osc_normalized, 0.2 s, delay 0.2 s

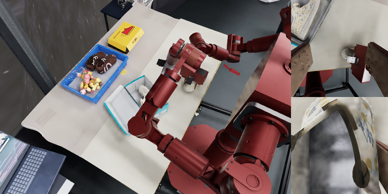R 331 -159 34, -1 -1 -100, 100 1 -1, 59. L 407 26 304, 23 -33 -92, 14 -92 37, 54. Camera 159 593 1062, 29 -44 -85, -84 -54 -1

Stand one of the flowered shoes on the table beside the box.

[-0.001, -0.002, -0.006, -0.005, 0.008, 0.007, 0.36, 0.000, 0.000, 0.000, 0.000, 0.000, 0.000, -0.45]
